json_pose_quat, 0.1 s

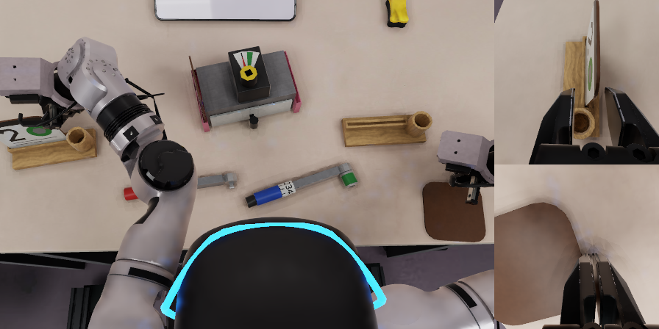R 228 -361 13, 9 16 -98, 92 -38 2, 0. L 330 324 113, -11 69 -71, 99 14 -2, 24. Camera 62 15 671, 30 -1 -95, -4 -100 0
{"right": {"position": [0.228, -0.361, 0.013], "rotation": [0.041, -0.827, -0.555, -0.080], "gripper": 0.000}, "left": {"position": [0.330, 0.324, 0.113], "rotation": [0.294, -0.611, -0.694, -0.241], "gripper": 0.024}}

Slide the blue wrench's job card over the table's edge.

{"right": {"position": [0.215, -0.357, 0.009], "rotation": [0.050, -0.826, -0.557, -0.074]}, "left": {"gripper": 0.026}}
